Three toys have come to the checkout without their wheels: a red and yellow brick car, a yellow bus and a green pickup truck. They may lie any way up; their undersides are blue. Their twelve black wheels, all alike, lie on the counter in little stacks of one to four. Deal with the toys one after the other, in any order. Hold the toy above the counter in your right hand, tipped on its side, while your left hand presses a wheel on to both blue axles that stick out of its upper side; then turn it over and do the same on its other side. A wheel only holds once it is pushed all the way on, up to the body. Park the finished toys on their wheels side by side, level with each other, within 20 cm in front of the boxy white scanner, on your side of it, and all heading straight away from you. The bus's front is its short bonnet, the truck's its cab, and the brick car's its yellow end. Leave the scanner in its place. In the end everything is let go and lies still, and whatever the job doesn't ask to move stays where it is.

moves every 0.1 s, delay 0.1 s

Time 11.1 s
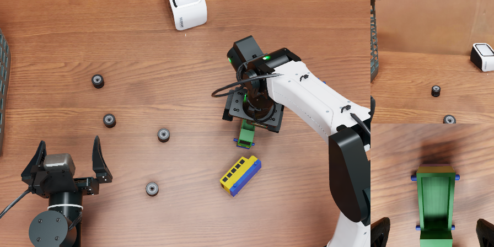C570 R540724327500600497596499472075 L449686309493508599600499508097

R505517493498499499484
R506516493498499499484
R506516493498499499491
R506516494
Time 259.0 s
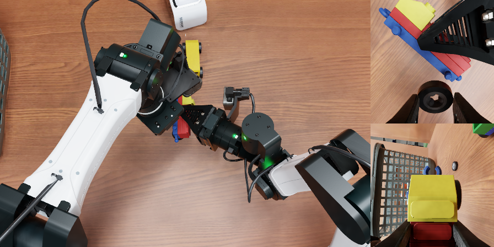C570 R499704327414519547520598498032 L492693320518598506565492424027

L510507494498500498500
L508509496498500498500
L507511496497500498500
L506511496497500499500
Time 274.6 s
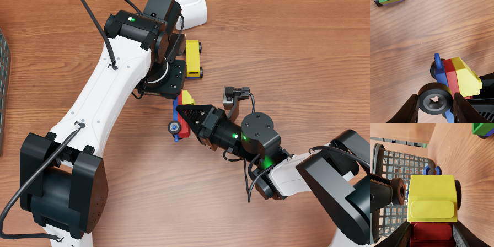C570 R499703327414519548521598498032 L494697335520598503594481472027

L508502497
L507501498
L504502498
L502502499
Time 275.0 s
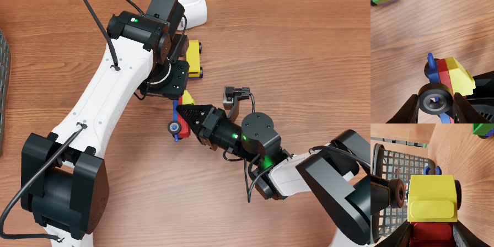C570 R499704327414519548521598498032 L496697334522598502594480472027

L501502500
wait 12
L499502500
L499503500
L499505500499501501500
L499508499498500501500
L500511499497500501500
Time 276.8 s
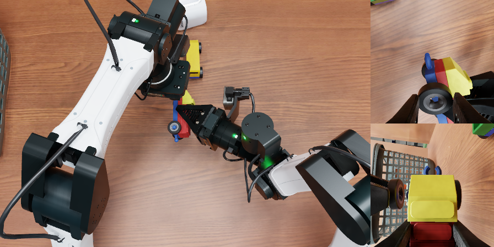C570 R499704327414519548521598498032 L496698334522597502594479473027

L500512499496500501500
L500511499497500501500
L501510499497501500500
L500510499497500500500
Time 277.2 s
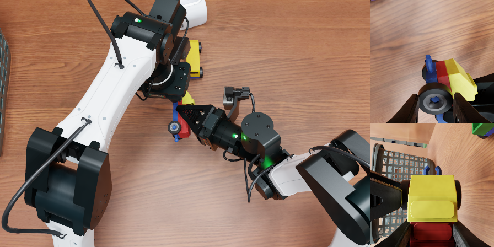C570 R499704328414519548521598498032 L497700334522598500594479473027

L501512499497500500500
L500510499
L500509499
L499508499
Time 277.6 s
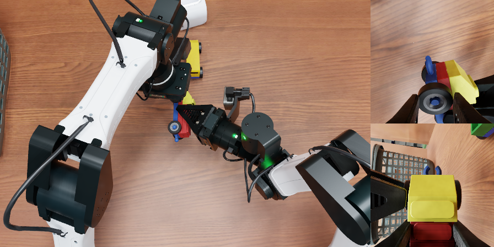C570 R499704328415520548521598498032 L497701334522597499594478473027

L499508499
L499508499
L499508499
L499508499
R499497500 L499506499
R499496500 L499505499
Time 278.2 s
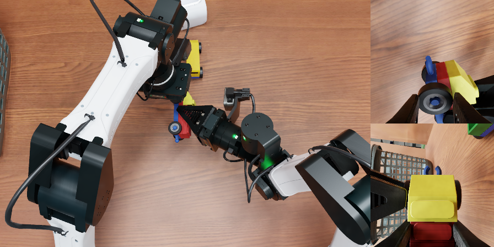C570 R499705328415521548522598497032 L497702334522597498594478473027

R499496500 L498504499
R499495500 L498504499
R499495500 L499504499
R499495500 L499503499
R499495500 L499503499
R499495500 L498502499
R499495500 L498501499
R499495500 L498501499499500501529
R499496500 L499501499499501501529
R499498500 L499499499499501501515
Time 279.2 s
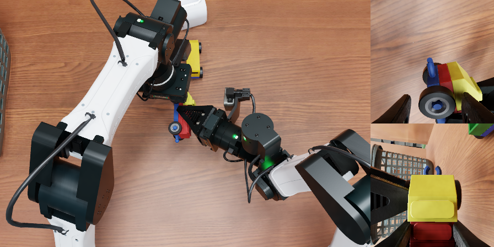C570 R499704327415520548521598497032 L497703334522597497594478474048

R499497500 L501498498
R499497500 L501498498
R499497500 L501498499
R499497500 L500492499
R499497501 L498485500
R499497501 L496474500
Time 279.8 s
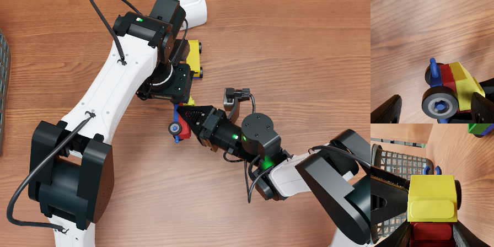C570 R499704327414520547521598496032 L496703333522598496594478474055

R500498503 L495465503
R503502507501502497490 L486463502505500499500
R506509510499504494490 L479466499507500499500
R510512514499506490490 L466470493508499501500
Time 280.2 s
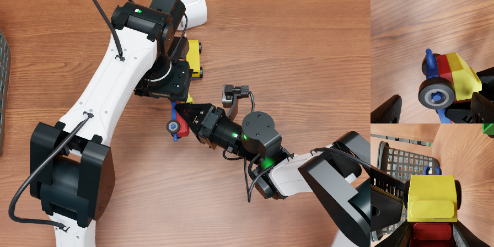C570 R498702327414519547521598500032 L494698332520598492594479474055

R513510518500508487490 L458468488510498502500
R514509521501509487490 L457469486510499502500
R517508525502510485490 L456476486510499504500
R520510528501510483490 L456485485510499505500
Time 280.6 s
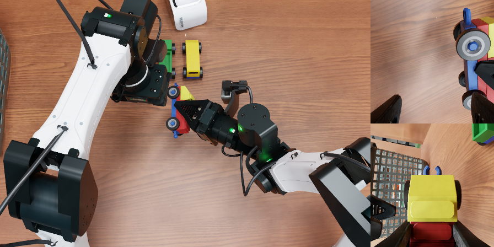C570 R499703331418529549533595499032 L482694327518598494595481476055

R522510529502510482490 L456490486510499506500
R521507530503509482490 L455493487510499507500
R521509529503509481490 L455496487510499508500
R522509527502509481490 L457498487510499508500
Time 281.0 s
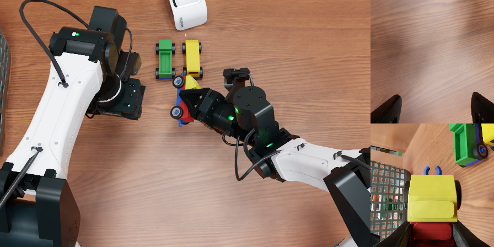C570 R502704337425540553547588498032 L470697322513599497596487477055

R524510530502508478490 L457500487509499508500
R526510533502508475490 L457501487509499509500
R522507528503507481490 L467496491508499507500
R523510528502506479490 L474493494507500507500
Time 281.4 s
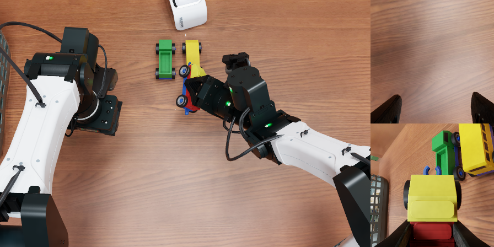C570 R506704346438553557565576499032 L457703316506600500598494479055

R527519528498506475490 L478492497508500506500
R529522532497505472490 L484490498507500504500
R530524534497504470490 L488487499507499503500
R531529532496503469490 L492485502507499502500
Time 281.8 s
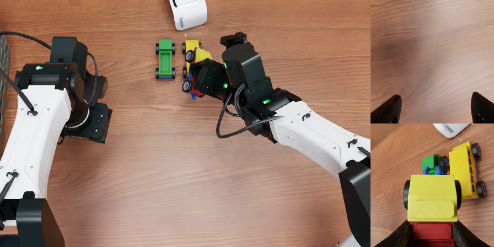C570 R511704354452567557580559498032 L454704315503600501598497478055

R532529532496502468490 L493485502507499502500
R534529531495501468490 L493485502507499502500
R535530530494500469490 L494485502507499502500
R534534529493499469490 L495488502506499502500
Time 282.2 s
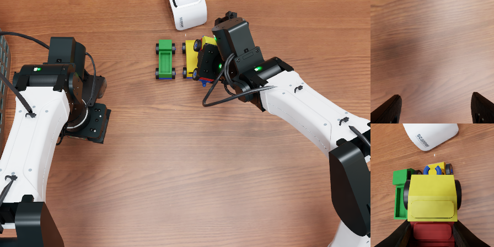C570 R516706361469578555593538498032 L453703315503600503598498478055

R534538529492498469490 L497493501503500501500
R528544523492498474490 L498498500
R523546517494499480490
R520546510494501485490
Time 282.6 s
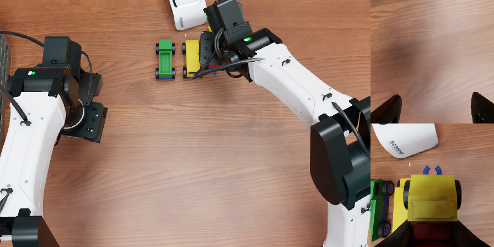C570 R521712371487585551599513503032 L452701315502600507598500479055

R519544506494502487490
R518540505494503489490
R518534503494503491490
R517533501494504492490
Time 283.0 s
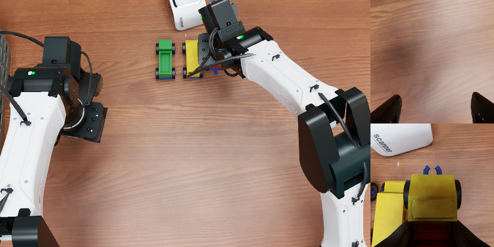C570 R521717373491586550600507505032 L452701315501600507598500478055

R516533500494504493490
R516535500494504493490
R516537500494504493490
R515537500494504493490
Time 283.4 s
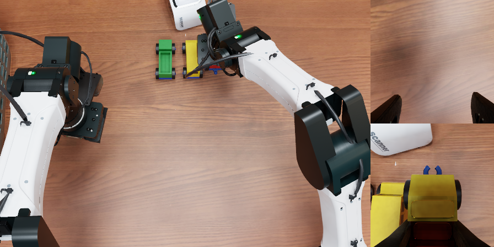C570 R521719373492587549600506506032 L452701315501600507598500478055

R515533500495504494490
R515529500496504494490
R515527500496504494490
R515527499495504494490
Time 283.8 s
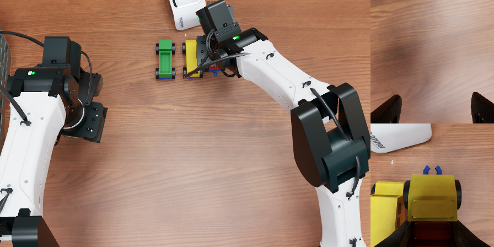C570 R521721374493587549600505506032 L452701315501600507598500478055

R515527498495504494490
R515527498495504494490
R514524497495504495490
R511516498497503497490
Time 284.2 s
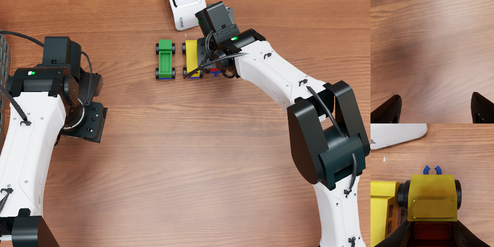C570 R523726374497588547600502504032 L452701315501600507598500478055

R507506499498502499490
R503501499
hold
hold
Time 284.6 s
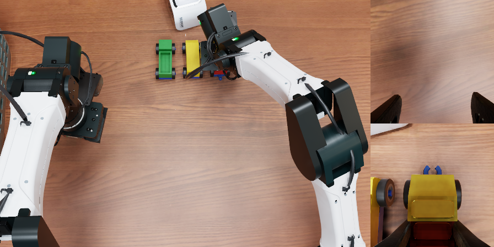C570 R525727373499589546600500503032 L452701315501600507598500478055

hold
R499500499500501500526
R499500499500501500526
R499500499500500500521
hold
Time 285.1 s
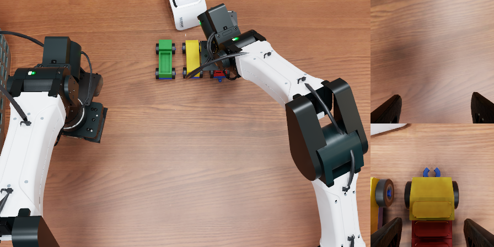C570 R526727373499589546600500502054 L452701315501600507598500478055

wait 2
R499493500501500501500
R499487500502500501500
R499472500505500503500
R498456500508500504500
R502438496511500505500
R507427491512500506500
